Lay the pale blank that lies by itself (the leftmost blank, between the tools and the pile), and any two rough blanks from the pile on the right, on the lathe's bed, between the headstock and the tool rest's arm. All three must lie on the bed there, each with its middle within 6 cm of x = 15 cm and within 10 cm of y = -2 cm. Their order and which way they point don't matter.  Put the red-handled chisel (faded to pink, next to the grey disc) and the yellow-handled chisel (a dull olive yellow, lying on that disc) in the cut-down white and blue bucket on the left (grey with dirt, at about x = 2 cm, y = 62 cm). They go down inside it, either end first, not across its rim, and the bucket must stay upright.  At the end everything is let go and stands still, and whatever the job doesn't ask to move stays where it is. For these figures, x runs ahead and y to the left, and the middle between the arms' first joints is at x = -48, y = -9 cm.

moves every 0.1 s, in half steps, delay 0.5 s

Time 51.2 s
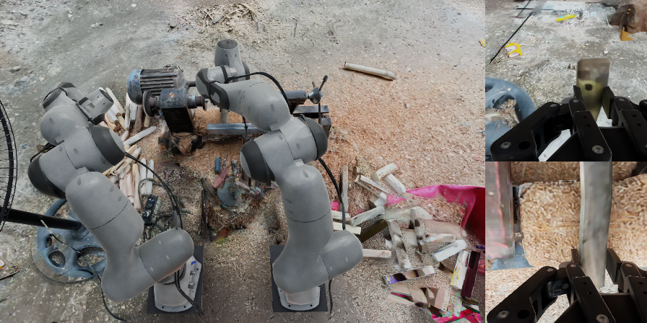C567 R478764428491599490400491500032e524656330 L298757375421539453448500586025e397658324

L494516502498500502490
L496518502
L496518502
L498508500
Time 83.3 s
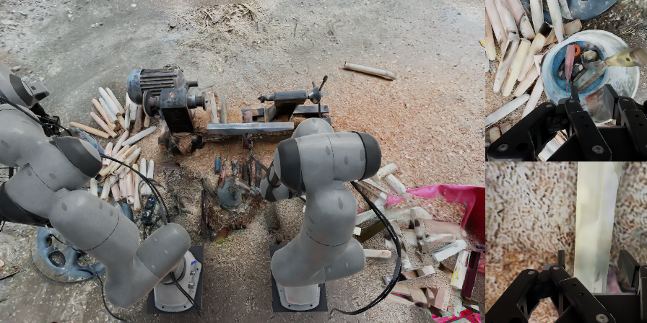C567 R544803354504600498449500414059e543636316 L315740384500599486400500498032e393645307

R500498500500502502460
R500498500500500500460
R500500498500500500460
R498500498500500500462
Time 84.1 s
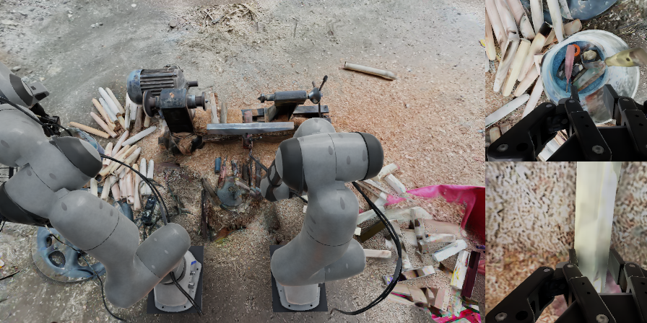C567 R543803354503600498448500415037e544636316 L315740384500599486400500498032e393645307

hold
hold
hold
R504476500
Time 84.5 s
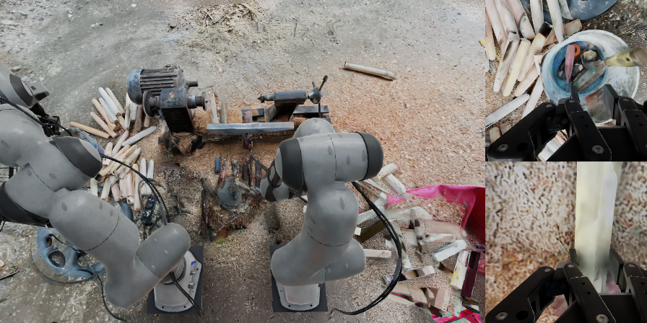C567 R543803354503600498448500415036e544635314 L315740384500599486400500498032e393645307

R508452500
R530428491
R549424480
R537456482
R510486494
R490508500
R496506502
hold
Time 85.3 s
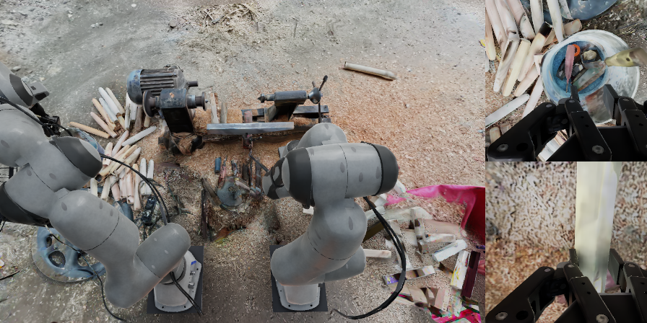C567 R547793353503600498448500415036e546629305 L315740384500599486400500498032e393645307

hold
hold
hold
R504460492498516498490
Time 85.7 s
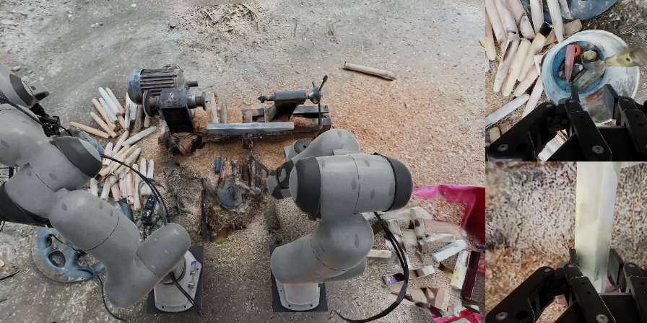C567 R550789352503600498448500415036e549626298 L315740384500599486400500498032e393645307

R507418482498532496490
R507386476496538494490
R505388474496540494490
R497394486496540496490
R488388495496538496490
R474384501496536498490
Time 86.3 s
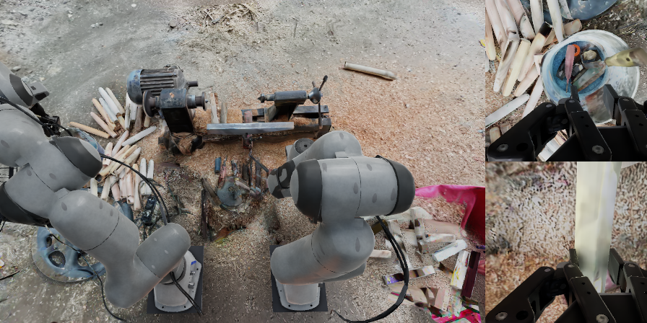C567 R551785351503600497441500419036e550625293 L315740384500599486400500498032e393645307

R466386506498534498490
R461388512498534500490
R460388510498534500490
R457392522498532500490
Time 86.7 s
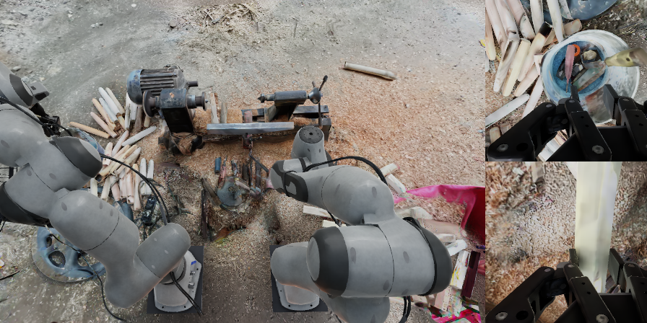C567 R551762348504600495420500440036e553620262 L315740384500599486400500498032e393645307

R453400530498530498490
R446422549498526498490
R445436563498522500490
R451464568496516500490
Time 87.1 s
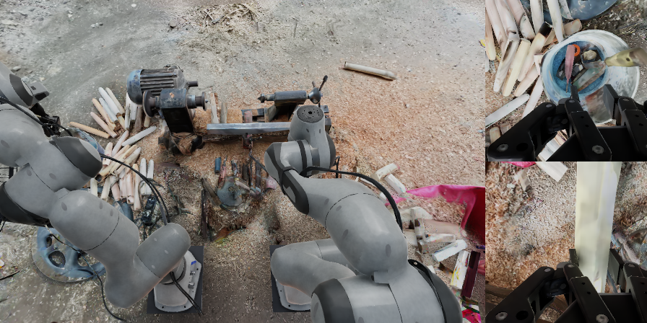C567 R544738349503600493407500462036e553623245 L315740384500599486400500498032e393645307

R459480564496510500490
R463488560498508500490
R463492560500506500490
R463496564
